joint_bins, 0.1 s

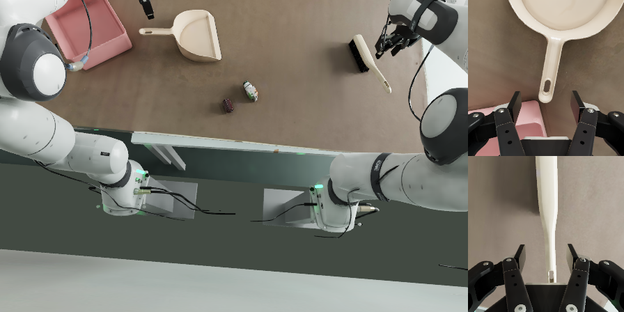R joints -3 -15 -10 -135 -3 120 -26, 446 -509 149, -2 1 -100, 28 -96 -2, 56. L joints -7 -3 -7 -116 1 114 54, 533 323 179, -2 3 -100, -91 -42 0, 64. Camera -163 -24 926, 25 1 -97, 8 -100 1

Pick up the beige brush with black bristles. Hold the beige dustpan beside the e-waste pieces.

128 129 128 126 128 131 127 160 127 129 128 126 129 132 130 185
